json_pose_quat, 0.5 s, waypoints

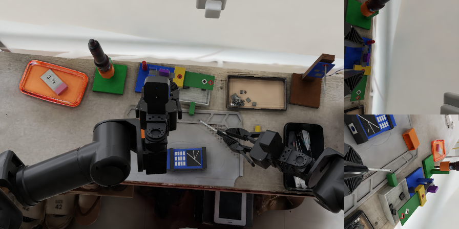R 387 -108 61, 41 75 -52, 88 -48 0, 13. L 466 86 256, 78 0 -62, 0 -100 0, 39. Camera 155 48 1155, 26 1 -97, 4 -100 0
{"right": {"position": [0.387, -0.108, 0.061], "rotation": [0.248, -0.751, -0.444, -0.420], "gripper": 0.013}, "left": {"position": [0.466, 0.086, 0.256], "rotation": [0.001, 0.900, -0.002, 0.436], "gripper": 0.039}}

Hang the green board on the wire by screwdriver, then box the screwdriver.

{"right": {"position": [0.447, -0.069, 0.063], "rotation": [0.227, -0.772, -0.399, -0.440], "gripper": 0.000}, "left": {"rotation": [0.000, 0.900, -0.002, 0.436], "gripper": 0.040}}
